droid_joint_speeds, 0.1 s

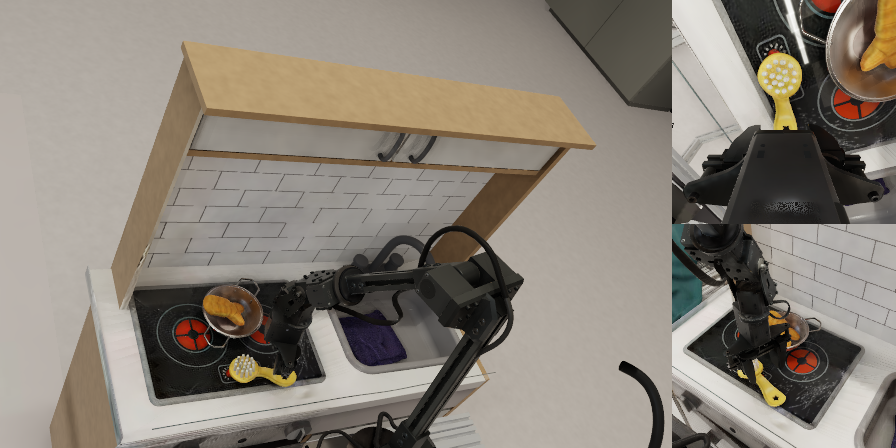R joints 13 9 48 -8 38 -50, 209 33 115, -6 -12 -99, 94 -35 -1, 41. Camera -204 498 912, 54 -53 -65, -33 -84 42

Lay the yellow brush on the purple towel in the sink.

[0.01, -0.01, 0.02, 0.00, 0.00, 0.00, 0.25]
